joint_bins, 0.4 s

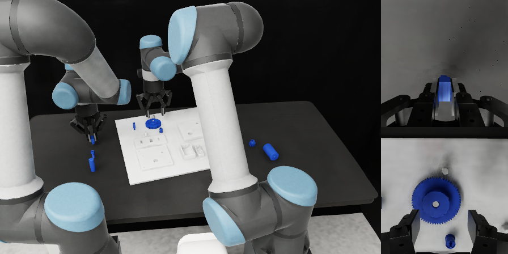R joints -165 -56 90 -124 -90 5, 605 54 67, 0 0 -100, 17 -99 0, 48. L joints -191 -71 120 -139 -90 -20, 510 289 44, 0 -1 -100, 17 -99 1, 11. Camera -576 66 824, 81 -10 -58, -13 -99 0

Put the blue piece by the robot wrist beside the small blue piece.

128 128 129 128 128 128 144 128 128 128 128 128 128 1
